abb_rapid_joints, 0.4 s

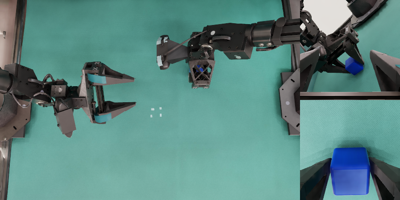R joints -18 14 26 1 50 -18, 104 -124 24, -1 -1 -100, 100 -1 -1, 39. L joints 0 3 64 0 -68 45, 1 66 158, 0 -100 0, -71 0 -71, 62. Camera -155 5 778, 22 1 -98, -1 -100 -2
T_ROB_R: MoveAbsJ [-18.3,14.1,26.2,1.1,50.3,-18.0], vmax, fine, tool0;
T_ROB_R: g_MoveTo 38.7;
T_ROB_L: MoveAbsJ [-0.1,3.5,64.2,0.0,-67.6,45.1], vmax, fine, tool0;
T_ROB_L: g_MoveTo 61.6;

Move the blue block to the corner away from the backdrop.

T_ROB_R: MoveAbsJ [-7.7,6.9,26.5,0.8,56.1,-7.0], vmax, fine, tool0;
T_ROB_R: g_MoveTo 25.3;
T_ROB_L: g_MoveTo 62.6;
